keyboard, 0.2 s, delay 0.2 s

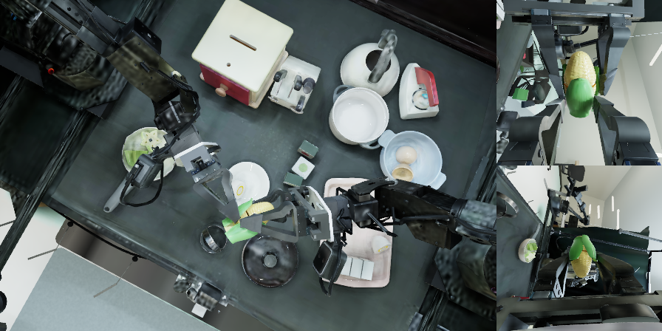R 7 489 -20, -99 -3 -17, 8 -96 -26, 44. L -21 493 -16, 44 7 -89, -1 -100 -8, 29. Camera 717, 0 99 12, 100 0 0

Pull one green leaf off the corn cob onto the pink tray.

R> x44 L> a8 r2 w17 x29
